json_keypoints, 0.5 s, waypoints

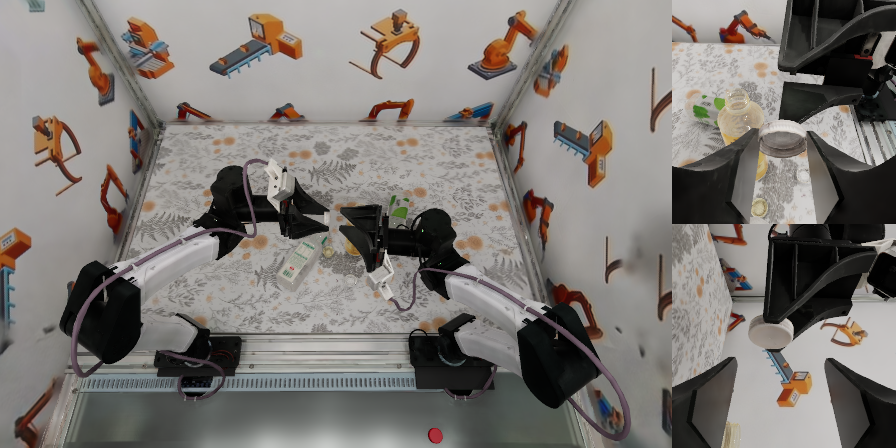R 223 -46 251, 10 100 0, 0 0 100, 72. L 235 1 252, 0 -100 -1, -100 0 5, 38. Camera -168 -19 944, 49 -1 -87, -1 -100 1
{"right": {"points": [211.8, -165.4, 251.2, 223.5, -45.9, 205.4, 223.2, -45.9, 297.0]}, "left": {"points": [234.9, 121.1, 253.6, 205.7, 1.1, 253.5, 263.9, 1.1, 250.3]}}

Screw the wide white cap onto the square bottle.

{"right": {"points": [212.1, -165.3, 253.1, 223.7, -45.5, 207.7, 222.3, -46.1, 300.4]}, "left": {"points": [229.8, 126.2, 264.9, 203.1, 6.2, 267.2, 256.6, 6.2, 266.7]}}
